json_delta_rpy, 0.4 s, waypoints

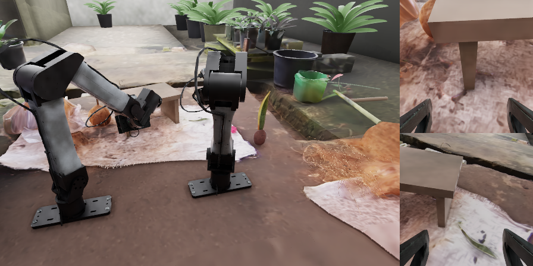R 362 -252 185, 90 32 -29, 37 -92 15, 73. L 331 51 98, 84 26 -48, 29 -96 -2, 73. Camera -542 -11 529, 84 -22 -50, -25 -97 0

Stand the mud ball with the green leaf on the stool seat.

{"right": {"position": {"x": -118.6, "y": -21.7, "z": -18.5}, "rotation": {"roll": 1.3, "pitch": 7.9, "yaw": -0.3}, "grip": 0.83}, "left": {"position": {"x": -3.7, "y": 4.9, "z": 2.1}, "rotation": {"roll": 0.9, "pitch": 0.5, "yaw": 0.9}}}
